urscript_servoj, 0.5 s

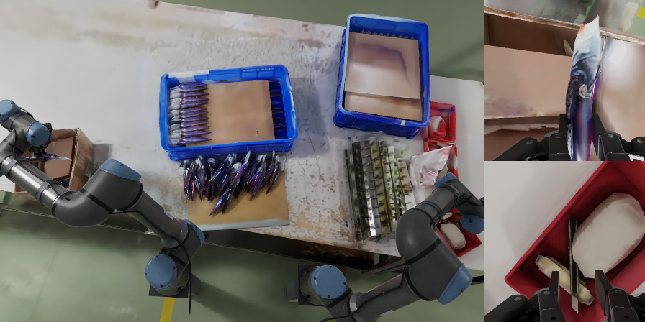R joints -141 -118 -93 -60 90 56, 293 -883 92, 0 1 -100, -95 31 0, 35. L joints -30 -120 -68 -86 98 133, 425 848 222, -16 1 -99, -95 -27 15, 24. Camera -122 2 1629, 38 2 -93, 6 -100 0
servoj([-2.4687, -2.0516, -1.6180, -1.0426, 1.5752, 0.9754]) # right
rq_move(152) # right
servoj([-0.5239, -2.0951, -1.1941, -1.4932, 1.7125, 2.3208]) # left
rq_move(185) # left

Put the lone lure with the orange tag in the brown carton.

rq_move(153) # right
servoj([-0.4491, -2.0537, -1.2475, -1.4820, 1.7421, 2.3591]) # left
rq_move(255) # left
